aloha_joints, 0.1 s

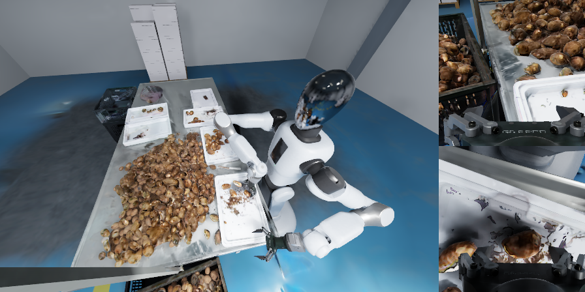R joints -155 -84 89 124 -16 -16 -65, 207 16 47, 8 2 -100, -26 97 0, 81. L joints 128 -72 -73 -137 -28 31 30, 305 331 142, 79 -22 -57, -26 -96 2, 102. Camera 501 427 1052, -14 -66 -74, -98 21 0
[2.234, -1.260, -1.274, -2.389, -0.491, 0.542, 0.528, 1.00, -2.713, -1.461, 1.552, 2.168, -0.277, -0.271, -1.134, 0.80]

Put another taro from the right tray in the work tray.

[2.234, -1.260, -1.274, -2.389, -0.491, 0.542, 0.528, 1.00, -2.650, -1.372, 1.628, 2.254, -0.186, -0.303, -1.177, 0.80]
